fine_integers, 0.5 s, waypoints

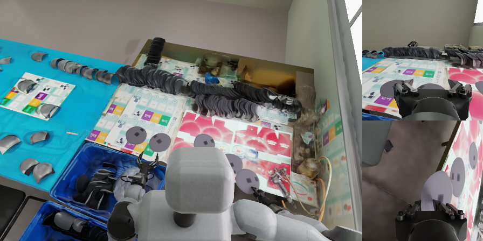R 240 -417 5, 68 24 -69, 65 24 72, 30. L 413 207 176, 95 -14 -27, -14 -99 1, 89. Camera -125 -8 1347, 55 2 -84, 1 -100 -2
24048,-41746,510,14544,20700,8832,3044,41337,20711,17633,24253,-1570,18398,8940

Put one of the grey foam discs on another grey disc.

25696,-41047,8698,14146,20077,9616,0,41337,20710,17633,24253,-1570,18398,8940
